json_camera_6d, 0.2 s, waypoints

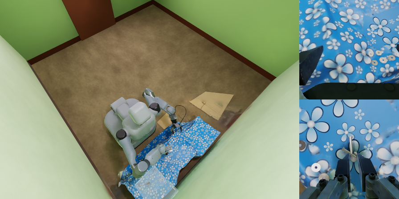R 216 615 1739, 34 40 85, 16 87 -47, 12. L 337 406 1772, 31 94 16, -91 34 -23, 101. Camera 1860, 0 -48 -88
{"right": {"position": [0.216, 0.615, 1.739], "rotation": [0.928, -0.292, -0.232, 0.155, 0.868, -0.471], "gripper": 0.012}, "left": {"position": [0.337, 0.406, 1.772], "rotation": [0.275, 0.076, -0.958, -0.910, 0.342, -0.234], "gripper": 0.101}}

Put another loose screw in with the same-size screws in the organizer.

{"right": {"position": [0.217, 0.613, 1.741], "rotation": [0.929, -0.289, -0.233, 0.153, 0.870, -0.469], "gripper": 0.012}, "left": {"position": [0.337, 0.406, 1.772], "rotation": [0.275, 0.076, -0.958, -0.910, 0.342, -0.234], "gripper": 0.101}}
